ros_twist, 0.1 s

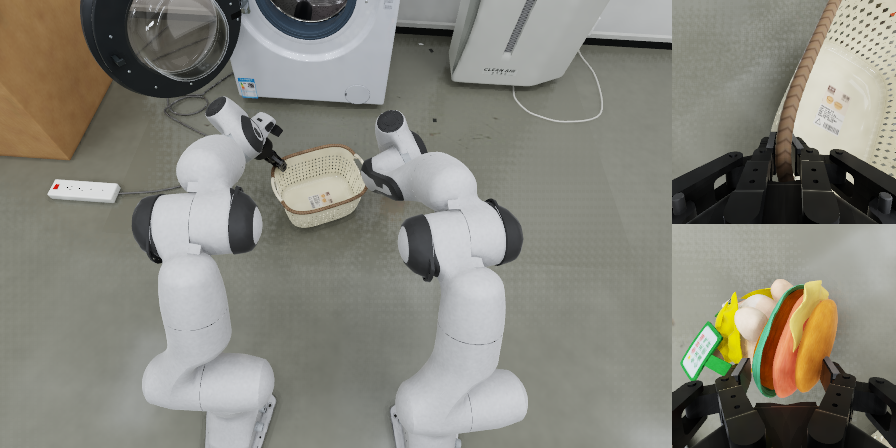R 740 -156 140, 32 -19 -93, -82 44 -37, 59. L 691 226 154, 15 -40 -90, -62 -75 23, 10. Camera -100 1 1175, 50 2 -87, 7 -100 1

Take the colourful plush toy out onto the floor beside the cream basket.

right_twist: {linear: {x: 0.002, y: 0.001, z: -0.030}, angular: {x: 0.01, y: 0.01, z: -0.03}}
right_gripper: {position: 0.020}
left_twist: {linear: {x: -0.002, y: -0.007, z: -0.057}, angular: {x: -0.05, y: 0.09, z: 0.04}}
left_gripper: {position: 0.000}
